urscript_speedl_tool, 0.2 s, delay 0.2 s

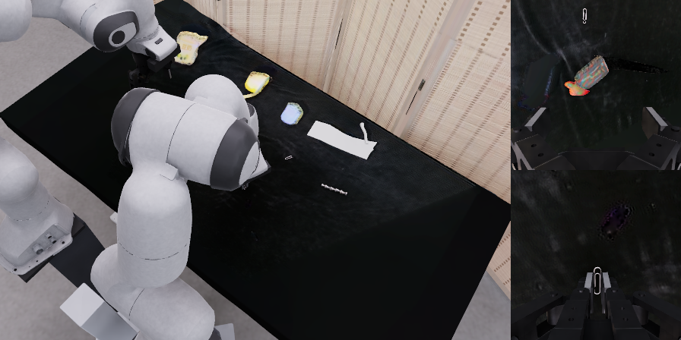R -37 1109 662, 0 100 0, -87 0 -49, 7. L -276 895 850, 0 100 0, -60 0 -80, 85. Camera 1130, 0 84 54, 100 0 0

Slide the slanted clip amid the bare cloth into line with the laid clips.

speedl(in_tool([0.007, -0.052, -0.045, 0.01, 0.00, -0.83]), a=5) # right
rq_move(255) # right
speedl(in_tool([0.000, 0.000, 0.000, 0.00, 0.00, 0.00]), a=5) # left
rq_move(0) # left
